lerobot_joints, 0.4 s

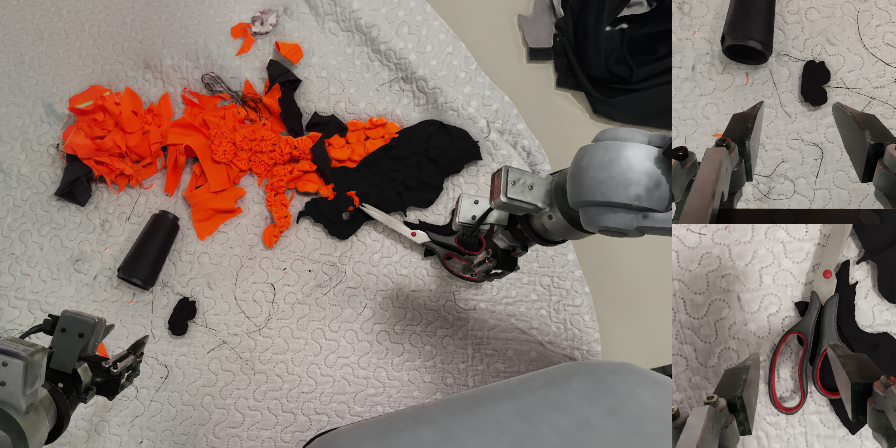R joints -90 -31 38 134 77 -33 -14, 294 -180 78, 10 31 -95, 94 -34 -1, 47. L joints 164 -27 -117 -145 -76 41 3, 283 276 116, 47 -27 -84, -50 -87 0, 47. Camera 109 44 897, 31 -7 -95, -23 -97 0
{"right_j1.pos": -90.4, "right_j2.pos": -30.7, "right_j3.pos": 38.2, "right_j4.pos": 133.9, "right_j5.pos": 76.6, "right_j6.pos": -32.7, "right_j7.pos": -13.9, "right_grip.pos": 54, "left_j1.pos": 164.3, "left_j2.pos": -26.5, "left_j3.pos": -116.6, "left_j4.pos": -145.2, "left_j5.pos": -76.2, "left_j6.pos": 40.6, "left_j7.pos": 2.9, "left_grip.pos": 53}

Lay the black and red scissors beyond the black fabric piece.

{"right_j1.pos": -96.8, "right_j2.pos": -38.7, "right_j3.pos": 44.4, "right_j4.pos": 132.6, "right_j5.pos": 92.6, "right_j6.pos": -31.3, "right_j7.pos": -2.2, "right_grip.pos": 54, "left_j1.pos": 164.3, "left_j2.pos": -26.5, "left_j3.pos": -116.6, "left_j4.pos": -145.2, "left_j5.pos": -76.2, "left_j6.pos": 40.6, "left_j7.pos": 2.9, "left_grip.pos": 54}
